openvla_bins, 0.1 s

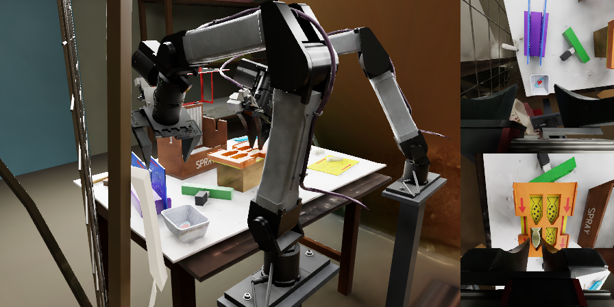R 72 -26 1083, -34 94 -10, -75 -21 62, 26. L -141 10 833, -26 69 67, 85 -16 50, 85. Camera 427, -1 -95 -31

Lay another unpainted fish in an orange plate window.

128 124 127 128 127 131 78 128 128 128 128 128 128 246
